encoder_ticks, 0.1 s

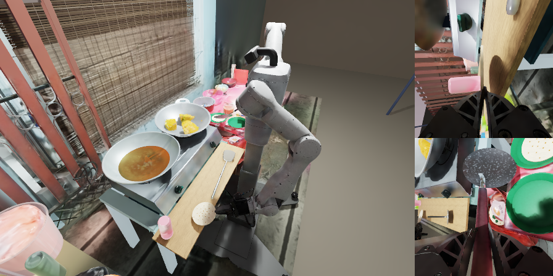R joints 72 -37 -157 -104 113 -5 60, 151 -397 415, 26 63 -73, 3 -76 -65, 20. L joints 149 -92 -117 -79 71 -16 49, 52 445 251, 86 44 -24, -21 -11 -97, 3. Camera -119 907 1103, 33 -71 -62, -91 -42 0
2870,1630,259,863,3337,1992,2728,20,3743,999,713,1152,2856,1863,2600,3

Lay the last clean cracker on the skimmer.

2870,1630,259,863,3337,1992,2728,0,3757,994,710,1130,2852,1863,2592,0
